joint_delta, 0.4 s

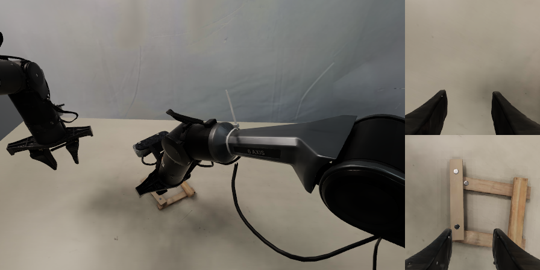R joints 50 125 -92 -7 38 15, 341 91 73, 31 26 -91, 63 -77 0, 41. L joints 8 109 -84 -2 68 -16, 369 342 121, 0 -1 -100, 42 -91 1, 43. Camera -1 5 507, 78 -1 -63, 1 -100 2

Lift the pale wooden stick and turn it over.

R508548427509542486499 L500499500500500500501
